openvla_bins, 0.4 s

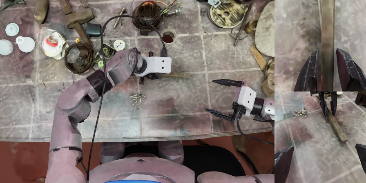R 223 12 592, -85 -24 48, 34 -93 13, 82. L 71 -62 687, 58 16 80, -8 99 -14, 20. Camera 701, -1 -12 -99

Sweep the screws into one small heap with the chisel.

128 128 128 128 128 128 254 128 129 135 128 128 128 0
